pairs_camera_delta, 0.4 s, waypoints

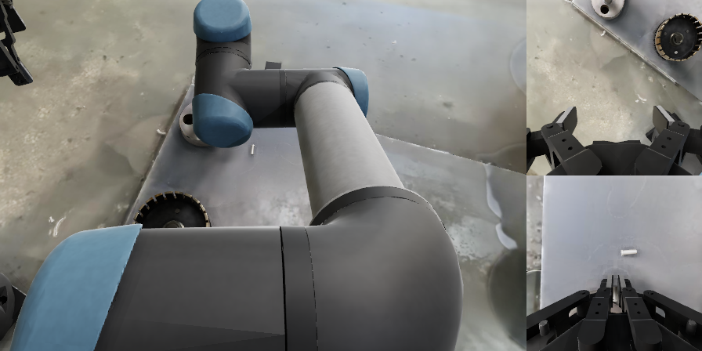R -54 -83 866, 0 43 90, -15 89 -42, 6. L -317 -161 602, 1 43 90, 31 86 -41, 85. Camera 784, 0 -43 -90

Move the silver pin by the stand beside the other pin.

R: position x=+5 y=-1 z=+1 rotation rx=+0.0 ry=-8.4 rz=-17.6 grip=-6
